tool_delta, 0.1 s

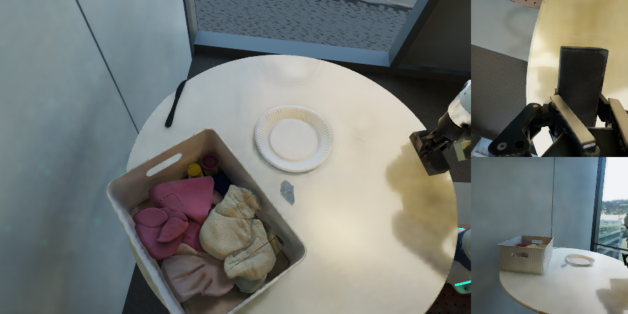R 528 806 444, 1 100 1, -98 1 -20, 46. Camera 865, 0 88 47, 100 0 0

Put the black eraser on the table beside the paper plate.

R497503496499501500460
